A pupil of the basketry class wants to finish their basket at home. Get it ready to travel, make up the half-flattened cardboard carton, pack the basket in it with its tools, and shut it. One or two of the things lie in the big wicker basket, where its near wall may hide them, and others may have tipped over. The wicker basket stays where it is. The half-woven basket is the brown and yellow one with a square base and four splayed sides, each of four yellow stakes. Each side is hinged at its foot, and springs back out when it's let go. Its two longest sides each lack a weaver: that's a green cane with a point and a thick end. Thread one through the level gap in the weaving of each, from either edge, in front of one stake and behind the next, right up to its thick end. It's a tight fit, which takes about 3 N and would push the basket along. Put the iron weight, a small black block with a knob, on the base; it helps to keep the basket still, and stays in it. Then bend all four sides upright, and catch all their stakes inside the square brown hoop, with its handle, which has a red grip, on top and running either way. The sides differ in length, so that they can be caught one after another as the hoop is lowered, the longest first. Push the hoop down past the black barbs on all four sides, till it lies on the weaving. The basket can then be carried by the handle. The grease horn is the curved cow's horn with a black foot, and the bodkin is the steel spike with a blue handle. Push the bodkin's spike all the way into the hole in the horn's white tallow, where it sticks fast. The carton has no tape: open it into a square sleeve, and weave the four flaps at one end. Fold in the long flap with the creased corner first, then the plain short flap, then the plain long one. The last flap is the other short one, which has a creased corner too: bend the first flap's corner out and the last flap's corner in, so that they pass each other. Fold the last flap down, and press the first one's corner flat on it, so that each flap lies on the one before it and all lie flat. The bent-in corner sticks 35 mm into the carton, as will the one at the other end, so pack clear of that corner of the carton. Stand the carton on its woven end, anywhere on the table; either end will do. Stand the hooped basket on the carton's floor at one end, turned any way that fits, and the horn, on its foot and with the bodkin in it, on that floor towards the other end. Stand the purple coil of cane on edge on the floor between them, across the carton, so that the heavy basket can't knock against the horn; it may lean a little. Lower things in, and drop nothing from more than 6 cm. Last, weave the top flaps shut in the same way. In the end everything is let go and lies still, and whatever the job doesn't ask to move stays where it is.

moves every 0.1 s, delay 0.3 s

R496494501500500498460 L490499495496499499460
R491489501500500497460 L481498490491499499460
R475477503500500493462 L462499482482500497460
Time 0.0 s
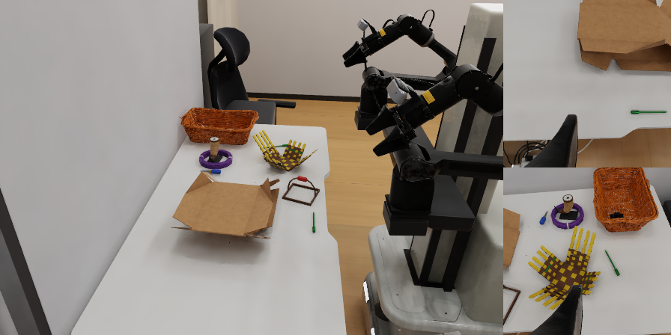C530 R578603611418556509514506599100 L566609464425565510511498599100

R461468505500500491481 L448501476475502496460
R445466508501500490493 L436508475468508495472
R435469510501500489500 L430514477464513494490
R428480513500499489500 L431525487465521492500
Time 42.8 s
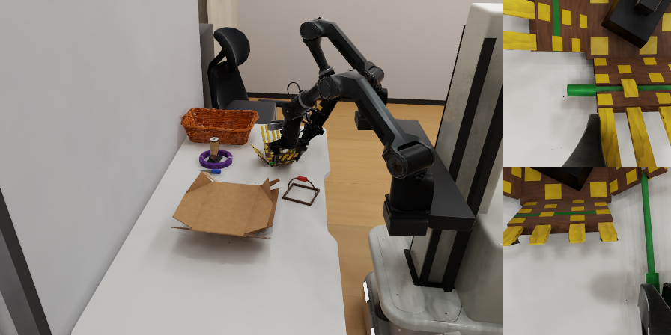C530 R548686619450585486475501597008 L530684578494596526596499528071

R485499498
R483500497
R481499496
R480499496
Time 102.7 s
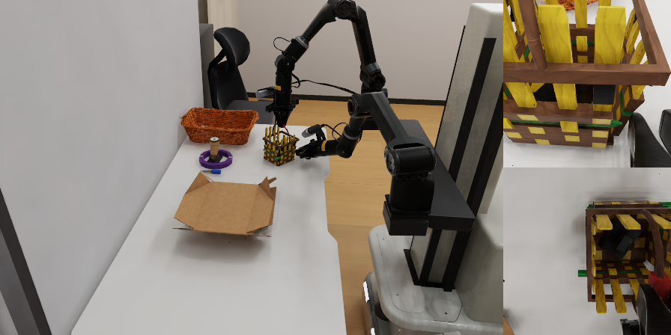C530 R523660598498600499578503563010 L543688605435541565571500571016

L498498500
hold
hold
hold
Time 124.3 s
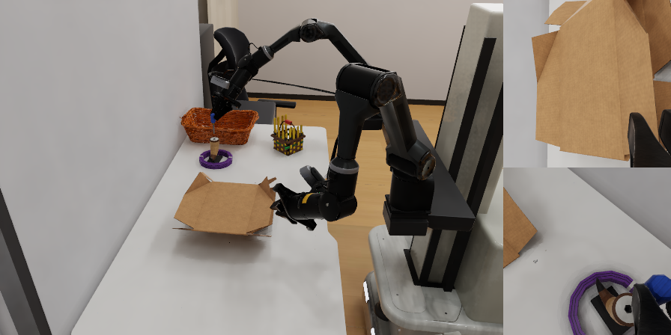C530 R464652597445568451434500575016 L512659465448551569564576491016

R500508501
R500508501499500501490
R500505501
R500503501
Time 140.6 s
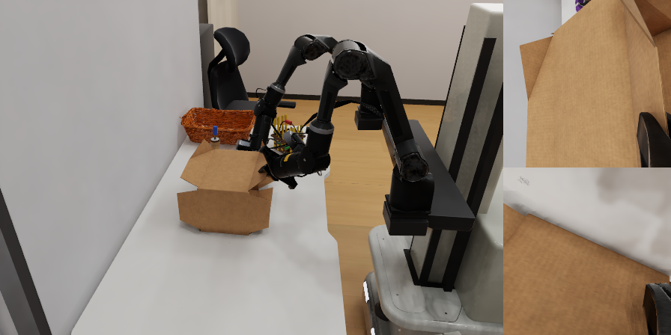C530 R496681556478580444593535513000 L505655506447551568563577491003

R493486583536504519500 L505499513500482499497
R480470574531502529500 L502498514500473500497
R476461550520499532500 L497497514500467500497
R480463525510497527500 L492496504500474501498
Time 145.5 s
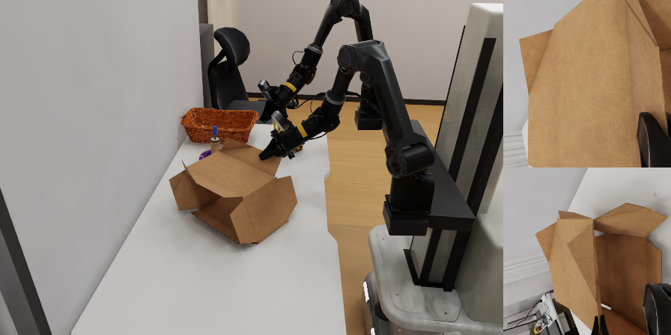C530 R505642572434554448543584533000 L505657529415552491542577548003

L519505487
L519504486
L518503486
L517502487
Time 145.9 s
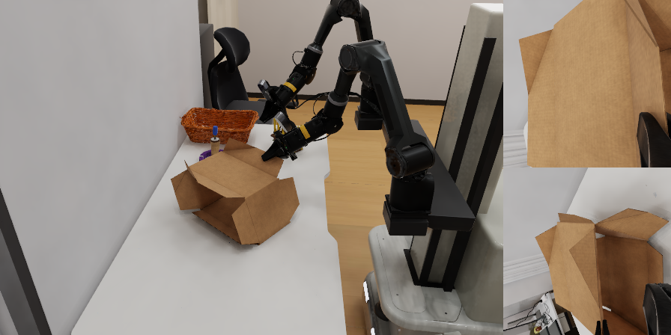C530 R505642572434554448543584533000 L508657527415552492542577547003

L516502487
L516502487
L515503488
L514503488
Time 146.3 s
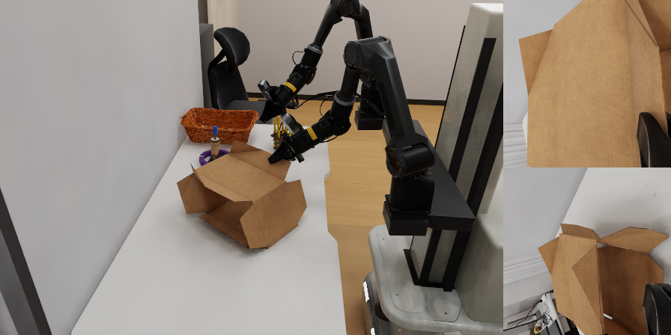C530 R505642572434554448543584533000 L513656523415552492543577548003

L510503492
L506503495
L504503497
L504503498
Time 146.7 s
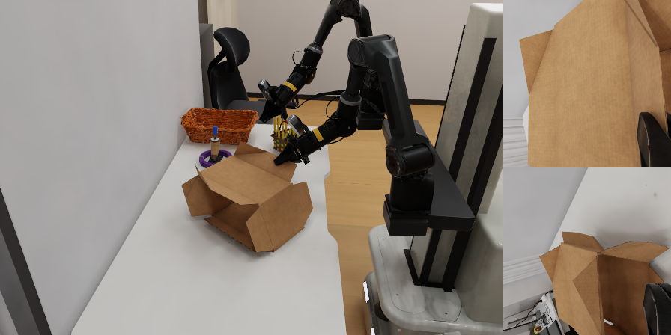C530 R505642572434554448543584533000 L516656520415552492543577548003

L504503498
L504503498
L503503498
L502502498
L501502498
hold
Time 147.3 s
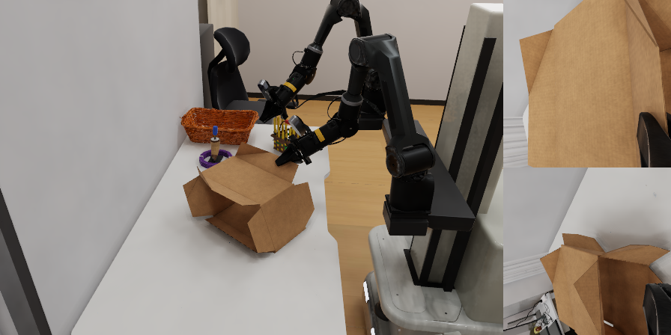C530 R505642572434554448543584533000 L517656519415552492543577548003

hold
hold
hold
L495499505
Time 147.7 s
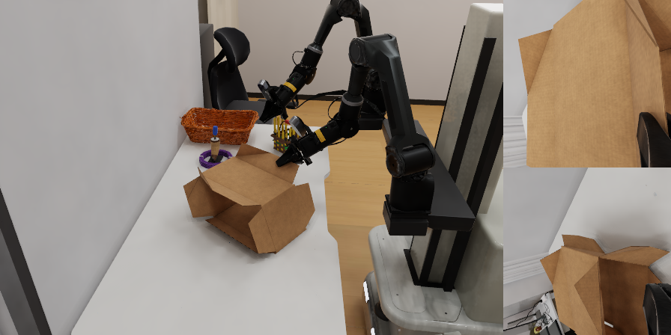C530 R505642572434554448543584533000 L517657519415552492543577548003

L489497510
L480496519
L474497524
L471499526
L470501526
L474502522
L478502519
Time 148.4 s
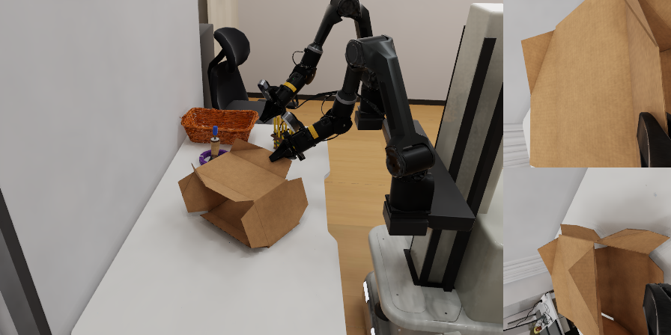C530 R505642572434554448543584533000 L510655526415552492542577548003

L489505510
L497509503
L503512498
L505515495
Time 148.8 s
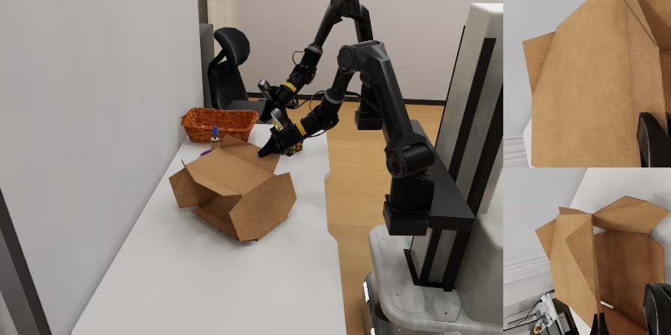C530 R505642572434554448543584533000 L503655532415552492542577548003

L508513492
L511510490
L514510488
L515509486501499497497
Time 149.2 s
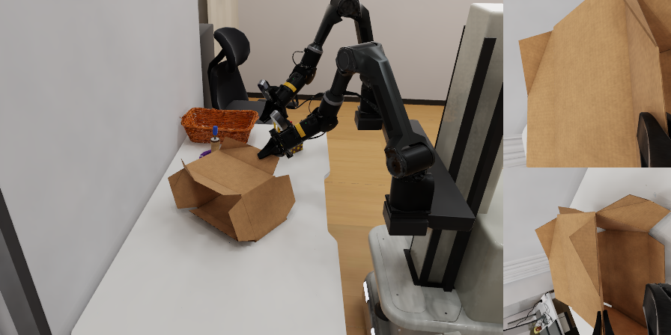C530 R505642572434554448543584533000 L504657531414551493542578547003

L516507486501498497497
L515505486501498497497
L515504487501498497497
L514503487501498498497
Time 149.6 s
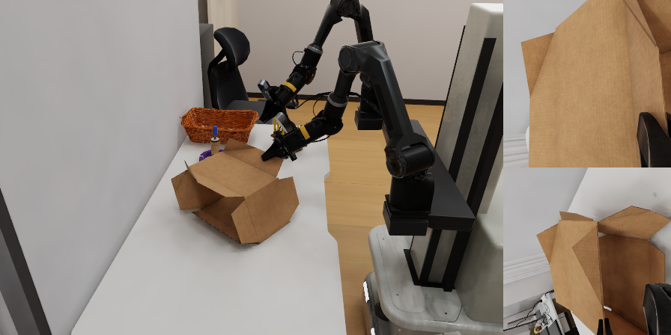C530 R505642572434554448543584533000 L507657528414550493542578546003

L513503488
L513502488
L512501489
L511501490
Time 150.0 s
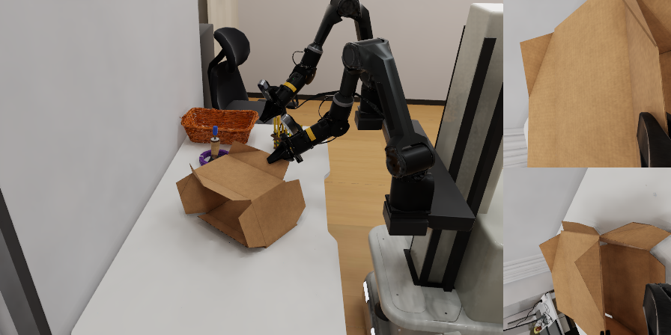C530 R505642572434554448543584533000 L512657524414551493543578546003

L507501493
L504501495
L502501497
L501501498
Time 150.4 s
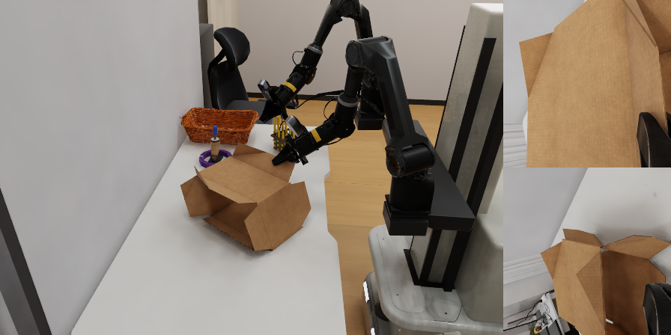C530 R505642572434554448543584533000 L515657522415552493543577547003

L501501498
L501501498
L501501498
L501501498
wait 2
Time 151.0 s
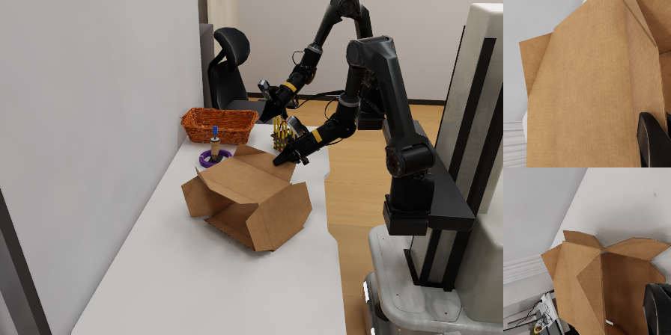C530 R505642572434554448543584533000 L515657521415552492543577547003

hold
hold
hold
hold
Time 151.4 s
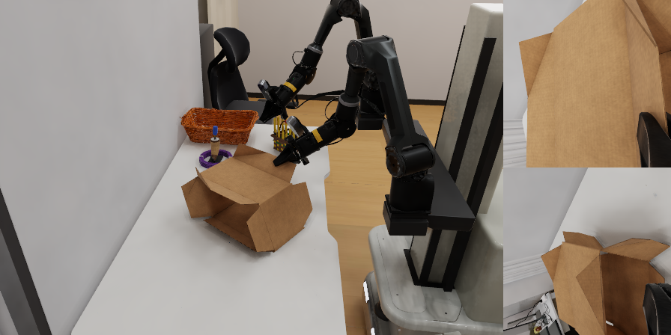C530 R505642572434554448543584533000 L515657521415552492543577547003

R500500500500500500536 L500500500500501499540
R500500500500500500536 L500500500500501499540
R500500500500500500524 L500500501500501499540
R500500500500500500505 L499499502501500500528
L498499501500500500514
L498499501
L499499501
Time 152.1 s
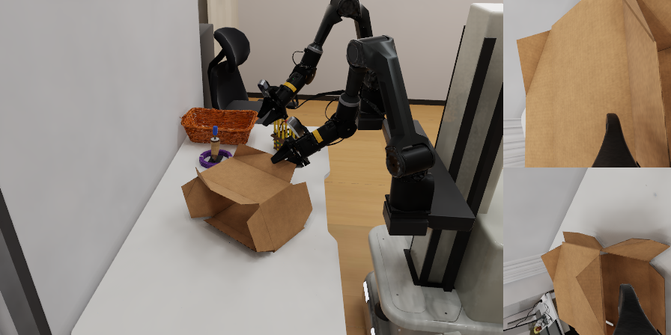C530 R505642572434554448543584533035 L516658521415553492543577547057

L499499501
L499499501
hold
hold
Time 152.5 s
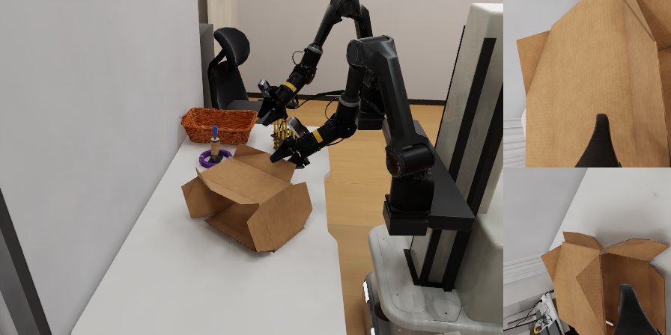C530 R505642572434554448543584534035 L515658521415553492543577547061

L504495504
L510491506
L521483511
L529477514501501500500
L535479499511497495500
L538485482521493490500
L517487479531494491500
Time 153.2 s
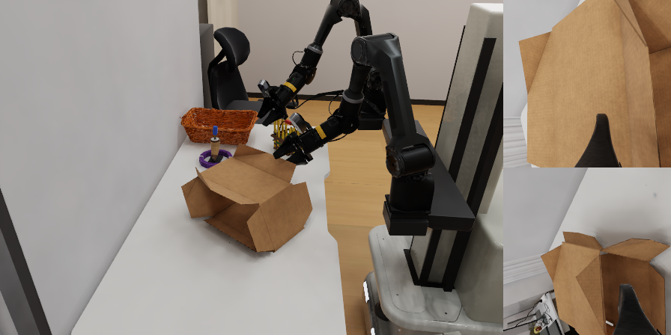C530 R505642572434554448543584534035 L521653524416554493544576548061

L496487487536496495500
L473481499539500500500
L459476507540503503500
R504501492 L466480505533505501500
